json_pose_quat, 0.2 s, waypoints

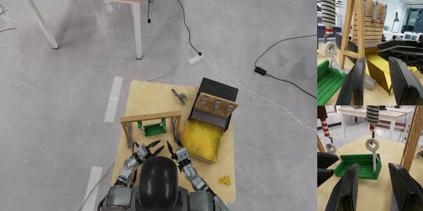R 262 -46 119, 86 51 -6, 52 -86 0, 34. L 240 6 119, 58 -79 20, -81 -57 10, 26. Camera 9 22 1073, 42 1 -91, 7 -100 2
{"right": {"position": [0.262, -0.046, 0.119], "rotation": [0.183, -0.701, -0.195, -0.661], "gripper": 0.034}, "left": {"position": [0.240, 0.006, 0.119], "rotation": [0.386, 0.578, -0.254, 0.673], "gripper": 0.026}}

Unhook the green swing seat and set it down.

{"right": {"position": [0.262, -0.046, 0.120]}, "left": {"position": [0.241, 0.013, 0.115], "rotation": [0.340, 0.614, -0.204, 0.683]}}
